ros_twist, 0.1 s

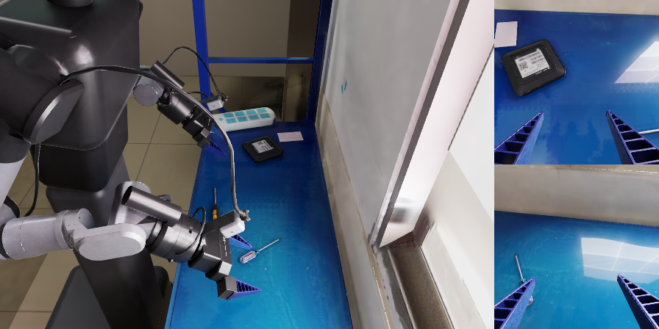R 339 -218 113, 80 13 -58, 16 -99 1, 103. L 250 233 85, 74 -5 -67, -1 -100 6, 81. Camera 337 -682 786, -2 76 -65, 100 2 0

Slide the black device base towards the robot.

right_twist: {linear: {x: 0.000, y: 0.000, z: 0.000}, angular: {x: 0.00, y: 0.00, z: 0.00}}
right_gripper: {position: 0.103}
left_twist: {linear: {x: 0.123, y: 0.130, z: -0.045}, angular: {x: -0.40, y: 0.63, z: 1.05}}
left_gripper: {position: 0.080}
